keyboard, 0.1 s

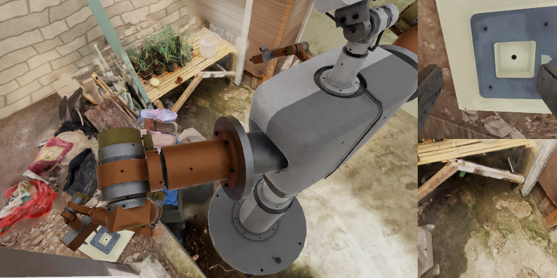R 285 926 1092, -38 68 63, 87 2 50, 84. L -549 1158 147, -9 99 -14, 53 16 83, 52. Base. Camera 1300, 0 86 50, 100 0 0

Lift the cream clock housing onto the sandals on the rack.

L> a2 f7 s8 q1 B 0 0 0.1
